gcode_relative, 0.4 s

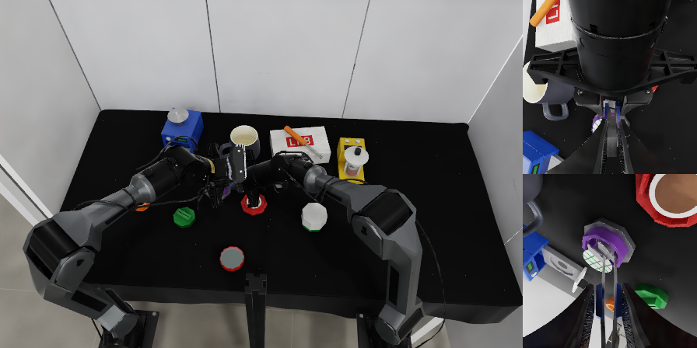R 343 63 95, 31 58 -75, -88 -12 -46, 20. L 306 75 169, 45 -32 -84, -89 -12 -43, 7. Camera -243 -19 961, 58 1 -81, 2 -100 0

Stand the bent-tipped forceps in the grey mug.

T1 G91 G1 X0.4 Y0.3 Z-0.8 A0.0 B0.0 C-0.2 S35.4
T2 G91 G1 X-1.3 Y-1.5 Z-0.2 A-0.3 B-0.2 C-0.2 S0.0
